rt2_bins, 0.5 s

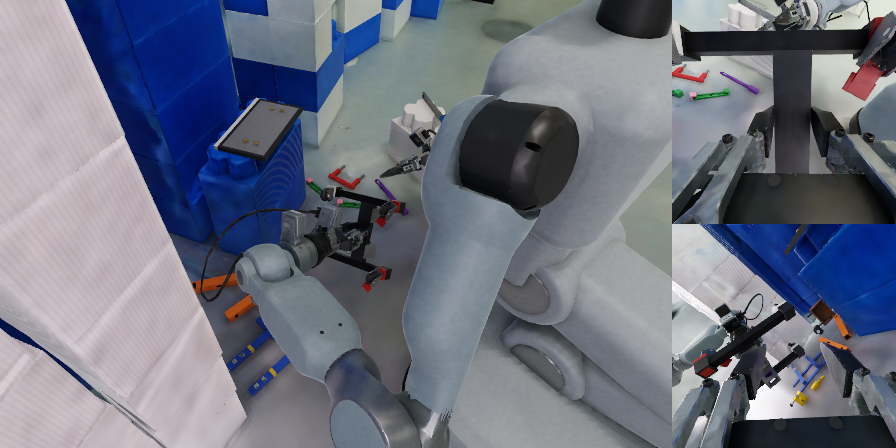R 371 -67 284, 23 97 -4, 68 -19 -71, 57. L 292 94 274, 8 -93 -37, -94 -20 29, 34. Camera -143 566 1000, 50 -44 -75, -66 -75 0

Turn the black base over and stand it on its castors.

0 92 139 107 167 176 105 110 134 126 144 76 183 132 255
